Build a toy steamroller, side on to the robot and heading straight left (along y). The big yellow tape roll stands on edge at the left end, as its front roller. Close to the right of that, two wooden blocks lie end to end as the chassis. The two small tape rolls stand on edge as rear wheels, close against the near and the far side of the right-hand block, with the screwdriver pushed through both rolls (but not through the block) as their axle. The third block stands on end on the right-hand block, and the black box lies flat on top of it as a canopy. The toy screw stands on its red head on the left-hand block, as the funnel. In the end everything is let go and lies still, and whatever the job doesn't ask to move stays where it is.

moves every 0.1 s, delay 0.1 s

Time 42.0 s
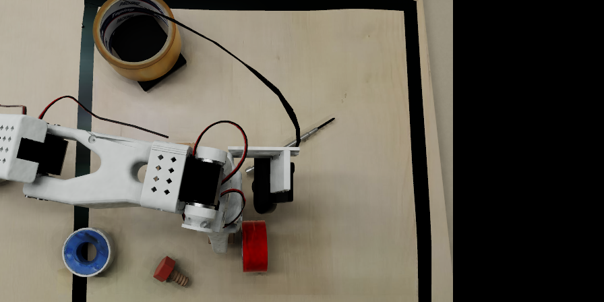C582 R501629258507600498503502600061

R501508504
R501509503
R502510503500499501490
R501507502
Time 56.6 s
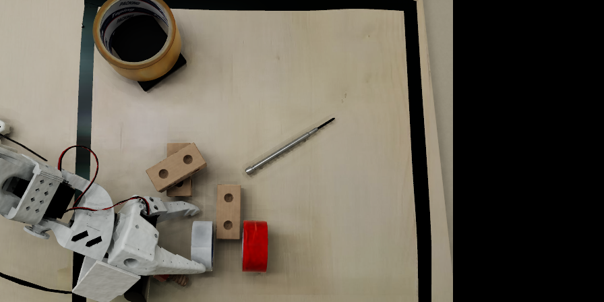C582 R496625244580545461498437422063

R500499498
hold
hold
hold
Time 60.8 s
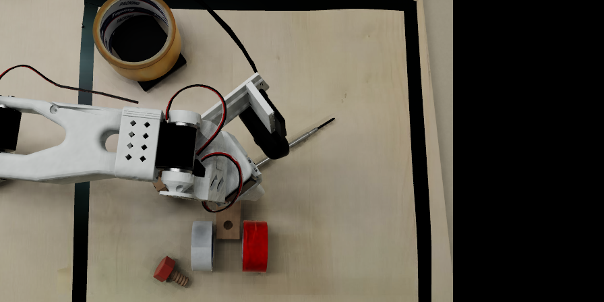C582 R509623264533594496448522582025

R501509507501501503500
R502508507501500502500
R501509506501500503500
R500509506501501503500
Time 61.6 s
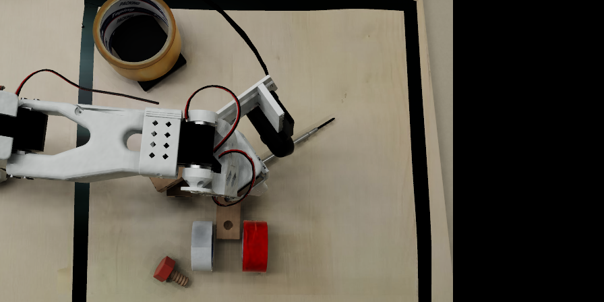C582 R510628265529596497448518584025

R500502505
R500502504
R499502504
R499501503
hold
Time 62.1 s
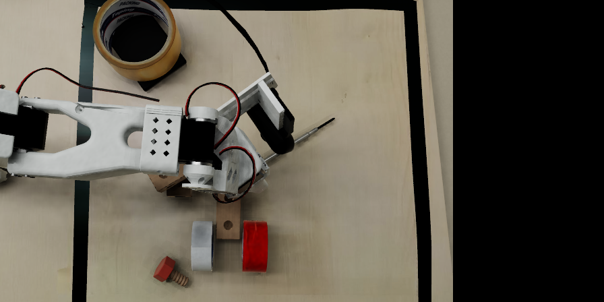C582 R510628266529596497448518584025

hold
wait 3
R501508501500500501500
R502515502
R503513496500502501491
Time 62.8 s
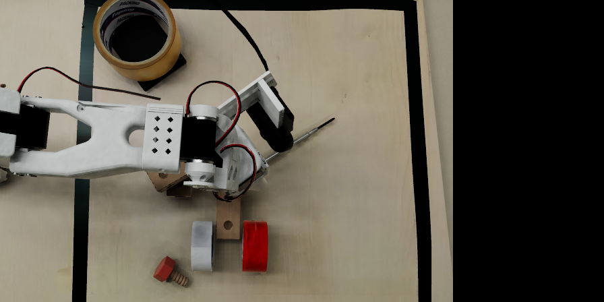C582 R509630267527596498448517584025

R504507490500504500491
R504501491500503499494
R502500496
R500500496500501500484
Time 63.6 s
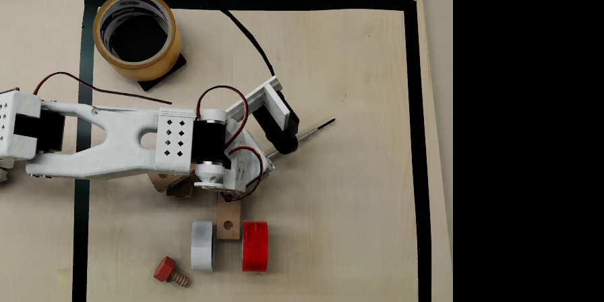C582 R511633267528596497448517584007

R500500498500501500494
R499494499
R498488500500500502494
R499486500
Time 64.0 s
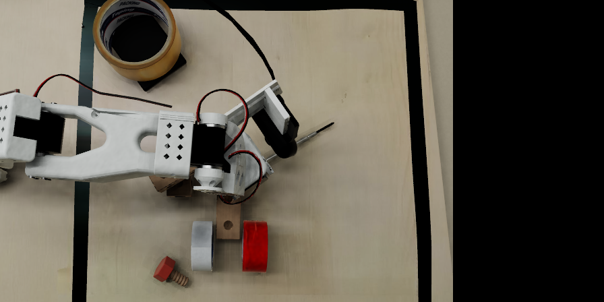C582 R510632266525597497449516585007

R502483500
R500491500
R501496500
R501498500
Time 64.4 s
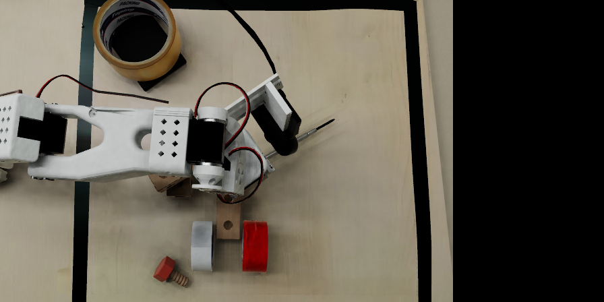C582 R510628266525597497449515585007

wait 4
R496479493500501498494
R489460486499503497494
R486453482499505494494
R481459482499506495494
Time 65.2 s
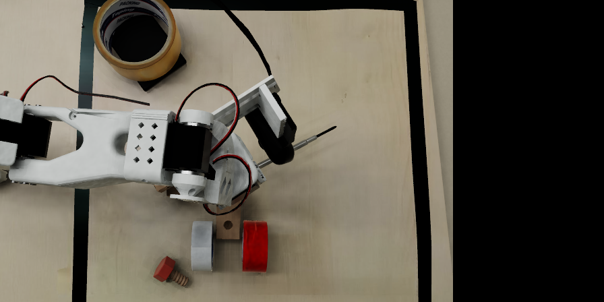C582 R507617262528596496454518587007

R477462482498506495494
R475463481497507493494
R471466480497509491494
R468471480496509491494
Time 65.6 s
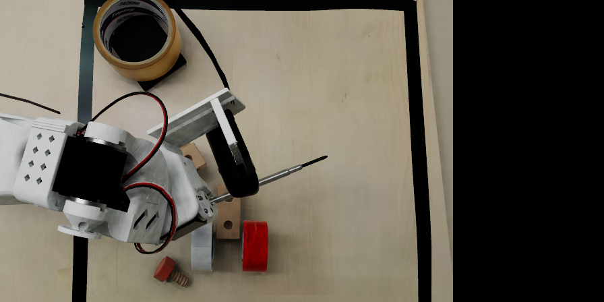C582 R498600254538592489467524591007

R467481482497509495494
R467491485498510499494
R471496488499508500494
R471505491500508503494
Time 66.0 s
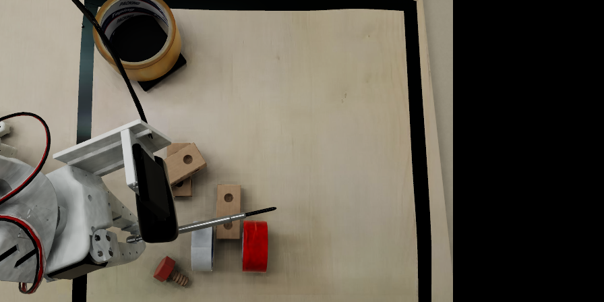C582 R484592247542588480483530594007

R469514493503509508494
R475513495503506508494
R478518496504506508494
R476526498506507510494
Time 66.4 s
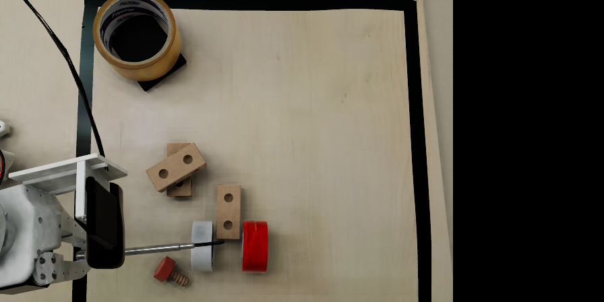C582 R473596244532592479492525596007

R483519499504504507494
R487518500501503503494
R484525500501504502494
R484532502501504503494
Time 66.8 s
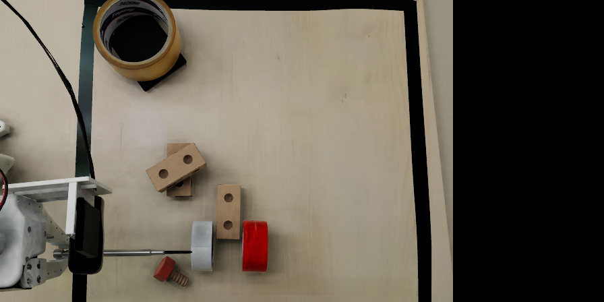C582 R466605244523596482498519598007

R487531502500503501494
R492520501
R498517501
R501519500
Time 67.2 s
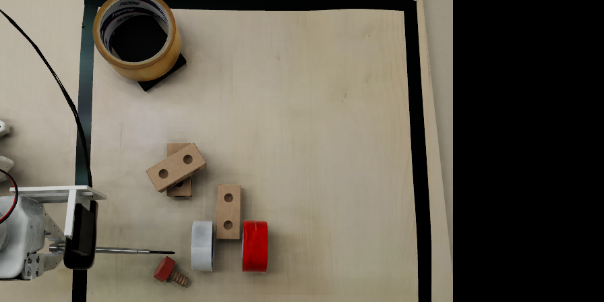C582 R462615244521596481502518598007

R500520502
R501517503501497501494
R502514503501496501494
R501511503501497501494
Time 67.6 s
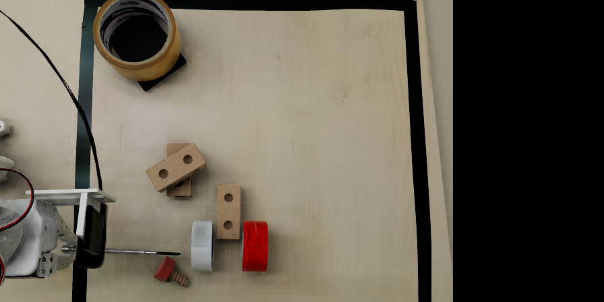C582 R462621244522596480503520598007

R501510503501497501494
R501510503501497501494
R502509504501496501494
R502509504501496501494
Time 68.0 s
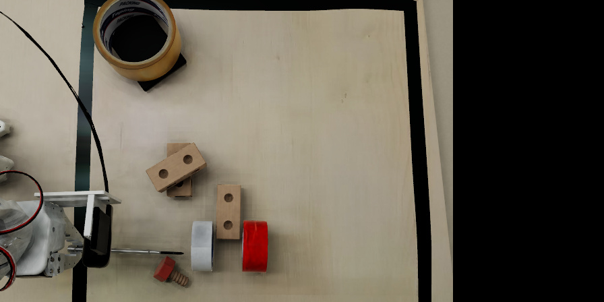C582 R463625244522596481502519598007

R502508503500496501494
R500505503501497501494
R500503503
R500502503
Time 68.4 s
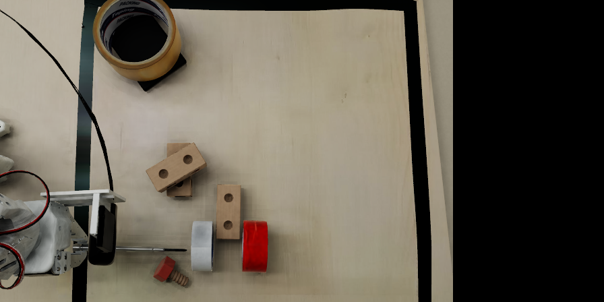C582 R463626244522596481501519598007

R500502503
R500503503
R500503503
R500501501
R500501501
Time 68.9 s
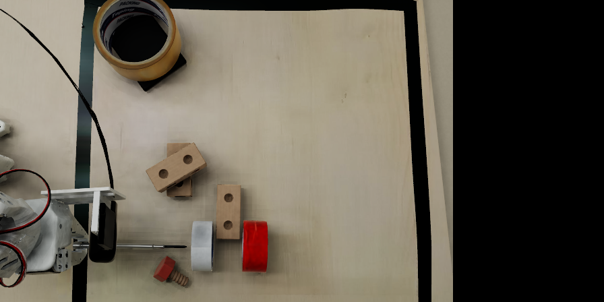C582 R463627244521596482499519598007

hold
hold
hold
hold
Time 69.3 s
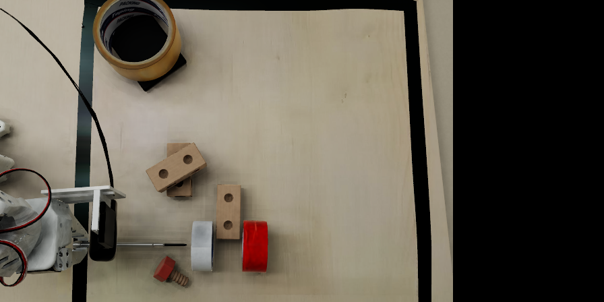C582 R463627245521596482498519598007

R509498500502502500494
R518497501504504500494
R523496499503504499494
R523497499
R522498499502501499494
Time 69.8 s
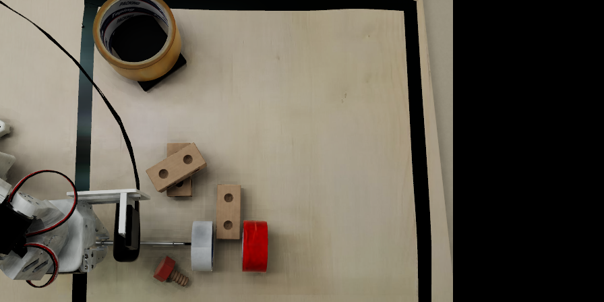C582 R470627245520597486500515599007

R522498499
R522498499
R523498499501502499494
R523498499
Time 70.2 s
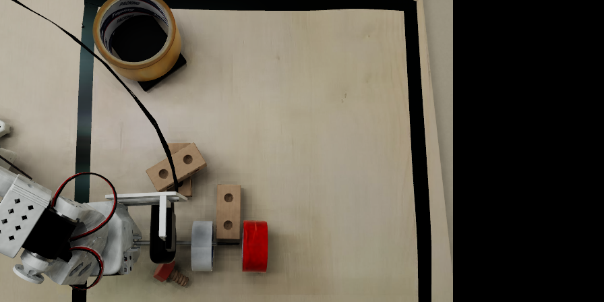C582 R479627245521597488499512599007

R522498499501501499494
R522498499
R522498499501502499494
R514498500
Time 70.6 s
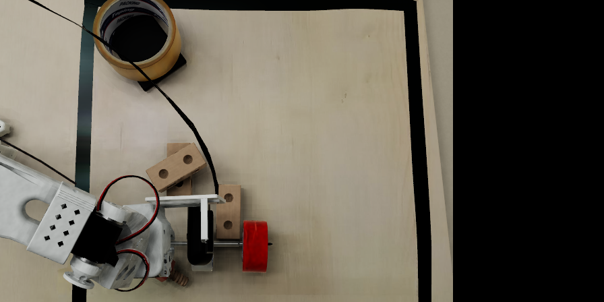C582 R488628245521597490499511599007

R505494499499501497494
R501491499499502496494
R501493500499502496494
R501497502
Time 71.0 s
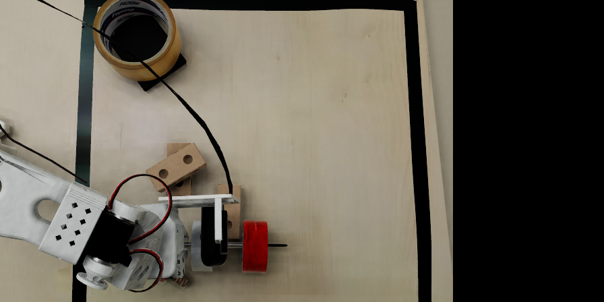C582 R490626245523597489500511599007

R500499505
R500498507
R500498508501501499494
R501498507
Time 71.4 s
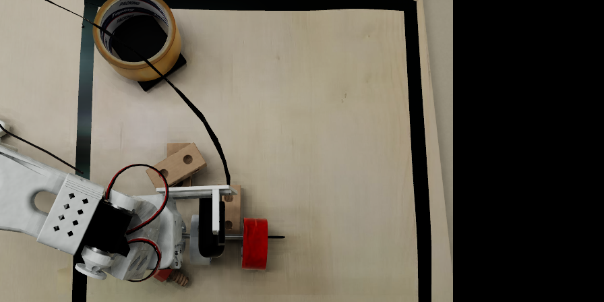C582 R490626247523597490500510599007

R501498506
R500498506
R500498506501502499494
R501498504
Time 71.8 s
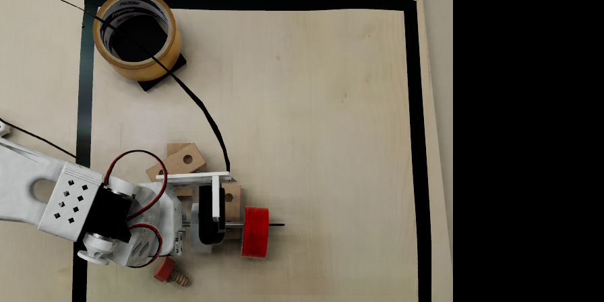C582 R490626250523597491499509600007

R501498502
R500498500
hold
R501498499
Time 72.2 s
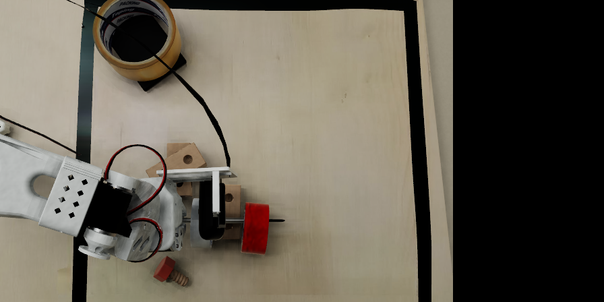C582 R490626251523597491500509600007

R501498500
hold
hold
hold
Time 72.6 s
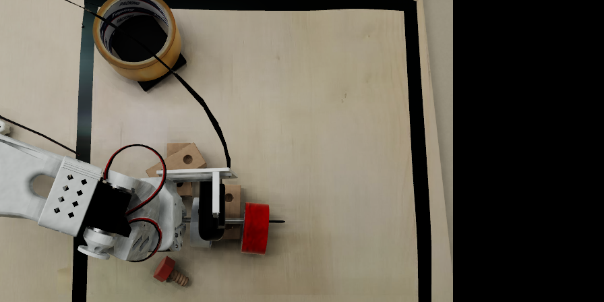C582 R490626251523597491501509600007

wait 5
R499502497500501500494
R499503494500503500494
R498504494500503501494
R499503496500502501514
R499502498500501501514
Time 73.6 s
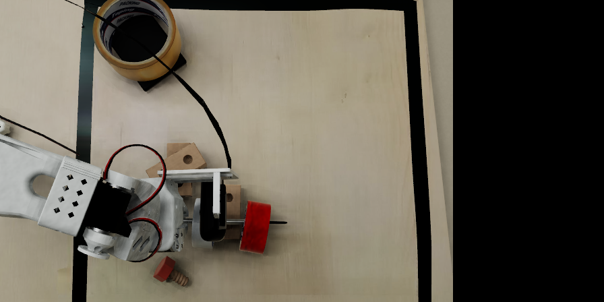C582 R490626251525596491501509600007

R499502501500499501511
R499502504
R500501505500498501500
R499502502
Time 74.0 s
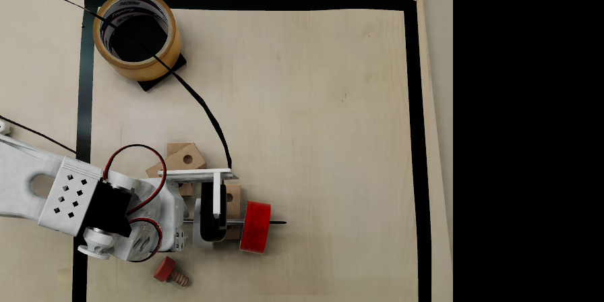C582 R491626251525596491502509600019

R499502501
R498503500
R498502500
R498502500
R498502500
R498502500
hold
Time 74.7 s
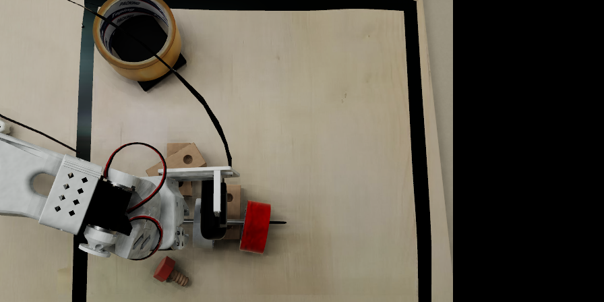C582 R491626251525596491501509600019

hold
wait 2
R500491501
R499483502
R502474501500501498500
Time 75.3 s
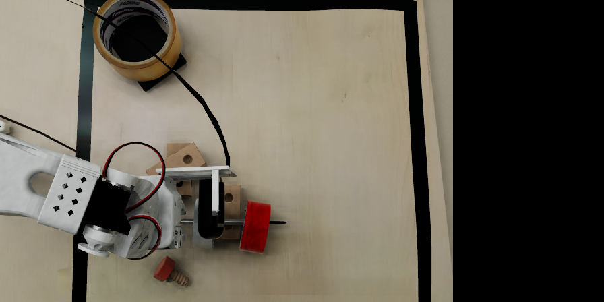C582 R489625252523597492501508600019

R505467499500502497500
R507470493500507497491
R509476488501511497491
R513491485502514497491
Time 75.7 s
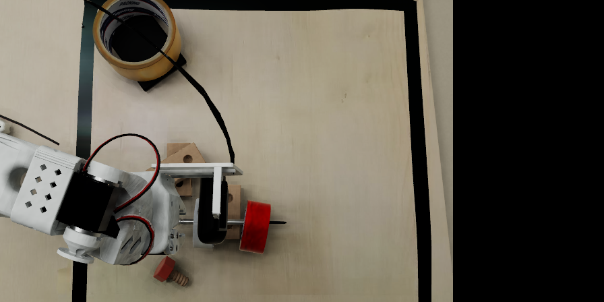C582 R491614251525596491506508600014

R516503484502517496500
R516514483503517496491
R517520482502516495494
R511512488501510496500
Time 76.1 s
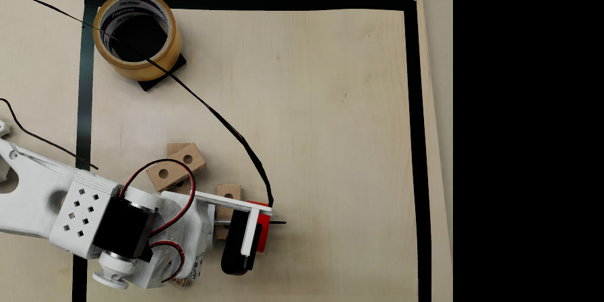C582 R497617246525596490527503596000

R507511491501507497500
R508515491501508497500
R505514492501507499500
R503510495500504499500
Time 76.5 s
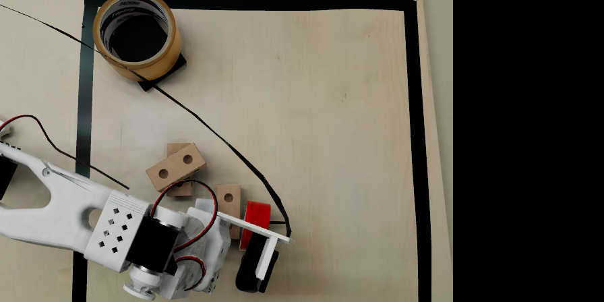C582 R500623243526596489537501593000

R502510495500503499500
R499511496501503500500
R498510497
R498506498
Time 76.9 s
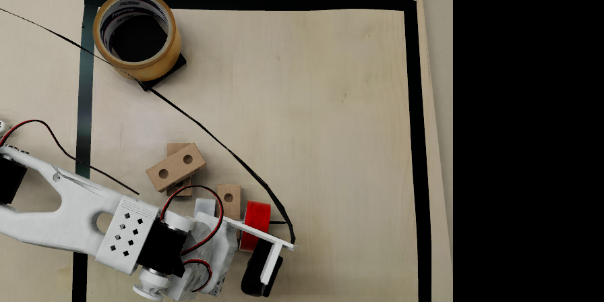C582 R502627242528595488539500592000

R501502499
R504501500500500499500
R505501501
R506498500500500499500
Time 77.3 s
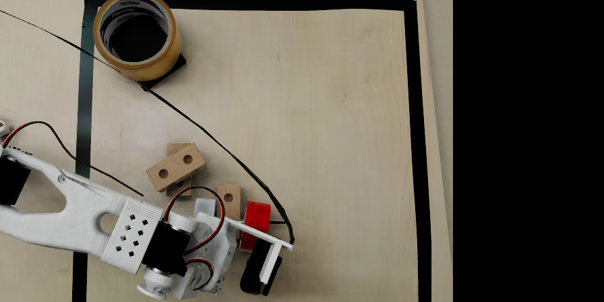C582 R502629242527596488539500592000

R506499500500500500500
R504499499
R502499500
hold
